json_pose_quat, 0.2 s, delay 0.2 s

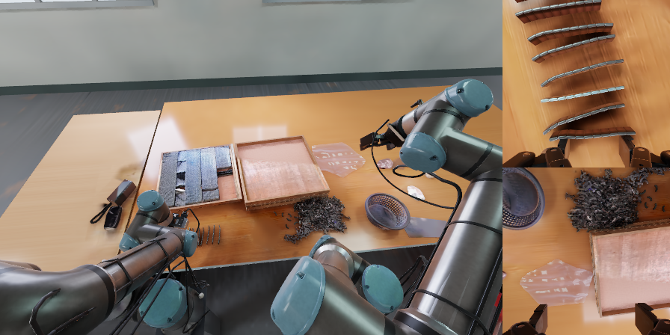R 375 -365 412, 46 4 -89, 0 100 5, 87. L 274 380 11, 0 0 -100, -98 22 0, 55. Camera -118 69 925, 64 -3 -76, -6 -100 -1
{"right": {"position": [0.375, -0.365, 0.412], "rotation": [0.234, 0.003, 0.972, 0.022], "gripper": 0.087}, "left": {"position": [0.274, 0.380, 0.011], "rotation": [0.000, 0.625, -0.780, 0.000], "gripper": 0.055}}

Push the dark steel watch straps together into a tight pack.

{"left": {"position": [0.275, 0.365, 0.012], "rotation": [0.001, 0.651, -0.759, 0.000], "gripper": 0.054}}
